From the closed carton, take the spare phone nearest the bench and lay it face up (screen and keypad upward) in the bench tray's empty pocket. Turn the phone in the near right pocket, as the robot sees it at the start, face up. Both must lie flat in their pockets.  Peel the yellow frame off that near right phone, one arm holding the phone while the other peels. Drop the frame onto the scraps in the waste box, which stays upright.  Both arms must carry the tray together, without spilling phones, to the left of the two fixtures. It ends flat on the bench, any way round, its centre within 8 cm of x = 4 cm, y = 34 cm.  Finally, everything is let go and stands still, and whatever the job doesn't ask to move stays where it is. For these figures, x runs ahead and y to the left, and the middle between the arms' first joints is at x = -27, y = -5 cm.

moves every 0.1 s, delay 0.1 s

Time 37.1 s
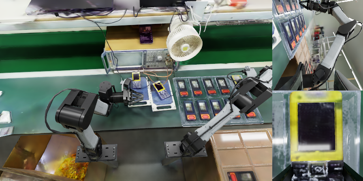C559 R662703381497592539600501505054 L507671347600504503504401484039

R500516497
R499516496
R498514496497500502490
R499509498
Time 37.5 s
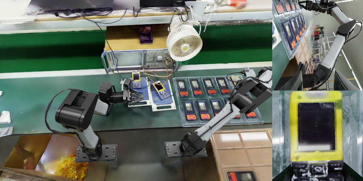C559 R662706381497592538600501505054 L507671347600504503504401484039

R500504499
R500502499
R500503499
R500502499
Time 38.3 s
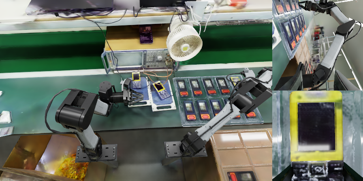C559 R662707381496593538600502505054 L507671347600504503504401484039

R500502499
R499502499
R500502499
R500502499500500500514
R500502499500500500505
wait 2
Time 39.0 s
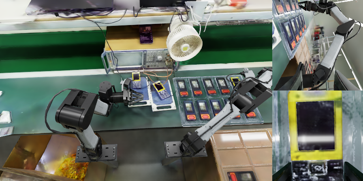C559 R662707380497593537600501505060 L507671347600504503504401484039

R497500501
R497500501
R497500501
R497496501
R497492501
R497484501
R497476501
R498468496503500500500
R500462491505500499500
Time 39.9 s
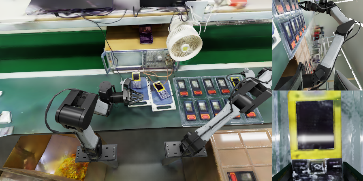C559 R662706380497593536600502505058 L507671347600504503504401484039

R500460477508500499500
R501453468511499497500
R502449470512498495500
R505451472514497493500
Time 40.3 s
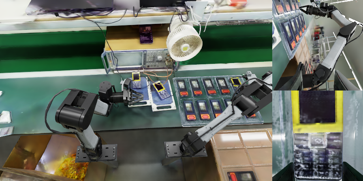C559 R662705371493593537600506502058 L507671347600504503504401484040

R505456474516496492500
R503462478515495493500
R504464476516495492500
R506465473516495491500
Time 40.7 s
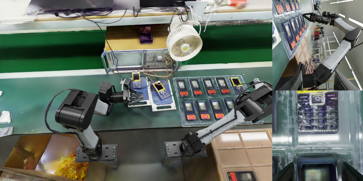C559 R662702359493590544600507502058 L507671347600504503504401484040

R504465478515495491500
R505465479515495490500
R505466483514495490500
R503467490512495491500
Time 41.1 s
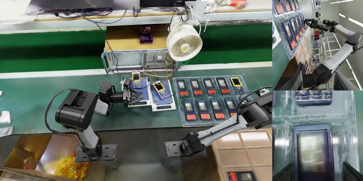C559 R664702347494585552600505503058 L507671347600504503504401484040

R504470493511496491500
R503472494510496491500
R502472498509497492500
R504474501508497492500
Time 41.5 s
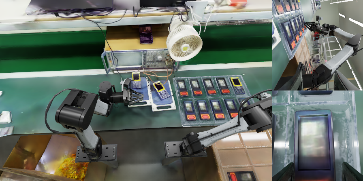C559 R664703342494583556600504505058 L507671347600504503504401484040

R505475505507498492500
R504478507507498493500
R503480506506498494500
R503481506505498494500
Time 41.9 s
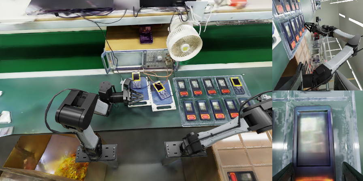C559 R664704342495581558600503505058 L507671347600504503504401484040

R503484506504498494500
R502487505504498495500
R503490504503498495500
R503489504502498495500
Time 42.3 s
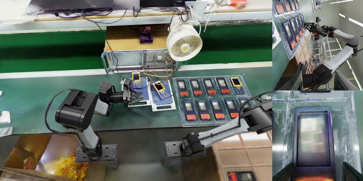C559 R664704342495580560600503505058 L507671347600504503504401484040

R503489504502498495500
R503489504502498495500
R503489504502498495500
R503489504502498495500
R503489504502498495500
R503490504501499495500
R503490504501499495500
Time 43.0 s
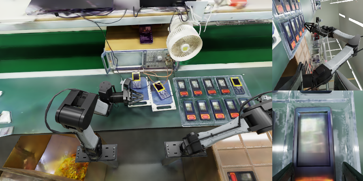C559 R664704342495579561600502506058 L507671347600504503504401484040

R503490504501499496500
R503491503501499497500
R501492502
R500492500
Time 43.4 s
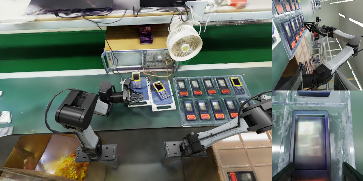C559 R665703343498579562600497507058 L507671347600504503504401484040

R500493499
R499495499
R499497499
hold
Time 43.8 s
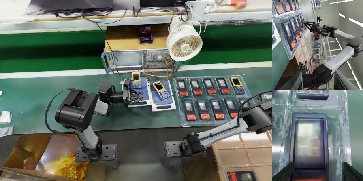C559 R665702343499579562600496507058 L507671347600504503504401484040

hold
hold
hold
hold
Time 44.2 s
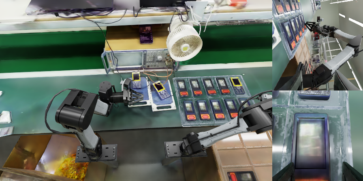C559 R665701343498579562600497507058 L507671347600504503504401484040

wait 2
R498501501
R495501501
R495501500
R496501500
R497502500
R497503500
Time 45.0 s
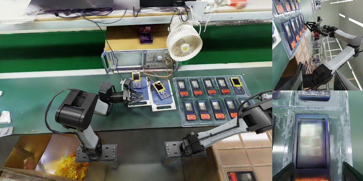C559 R664701343498579562600497507058 L507671347600504503504401484040

R497503500
R497503500
R497502500
hold
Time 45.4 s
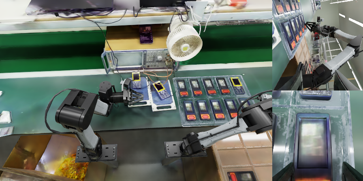C559 R664701343498579562600497507058 L507671347600504503504401484040

hold
hold
hold
hold
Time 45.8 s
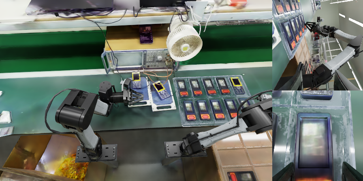C559 R664701343498579562600497507058 L507671347600504503504401484040

hold
hold
R499504500500501501500
R498507500500501502500
R498509500500500503500
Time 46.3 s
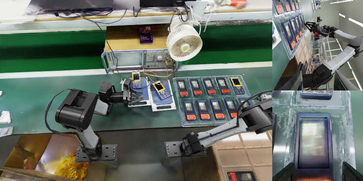C559 R663702342498579562600497507058 L507671347600504503504401484040

R499510500
R499510500
R499513500499500503500
R498516500499500504500
R498516499499500504500
R498516500499500504500
R498516500499500504500
R498516500499500504500
R498516499499500504500
R498516500499500504500
R498514500499500504500
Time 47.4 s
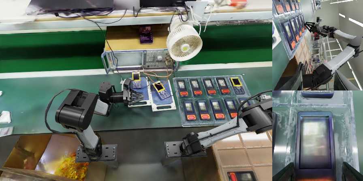C559 R663703342497579562600499507058 L507671347600504503504401484040

R499508500
R500502500
hold
R500500500500500500494
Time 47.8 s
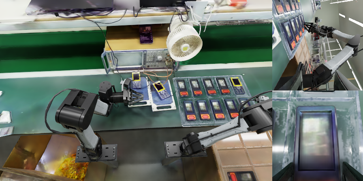C559 R663706342495579561600501506058 L507671347600504503504401484040

R500500500500500500494
R500500500500500500488
R500500500500500500488
R500500500500500500494
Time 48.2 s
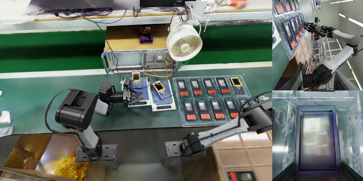C559 R663706342495579561600501506054 L507671347600504503504401484040

R500500500500500500494
R500500500500500500494
R500500500500500500504
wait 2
R500492500
R500485500
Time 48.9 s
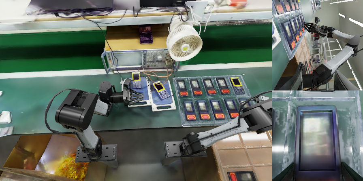C559 R663706342495579561600501506054 L507671347600504503504401484040

R500470500
R501457500
R490451502500496498500
R479448503501493497500
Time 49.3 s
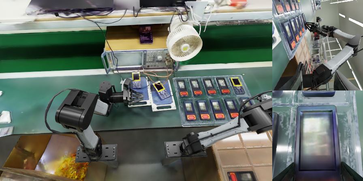C559 R663702342493579561600504506054 L507671347600504503504401484040

R465454505502488497500
R457461507502485496500
R450471507503483497500
R446478507503482498500
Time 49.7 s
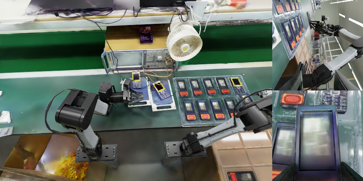C559 R655691344489579560599502516054 L507671347600504503504401484040

R448478507504481497500
R449476508505481496500
R464478505505486496500
R463479505505486496500
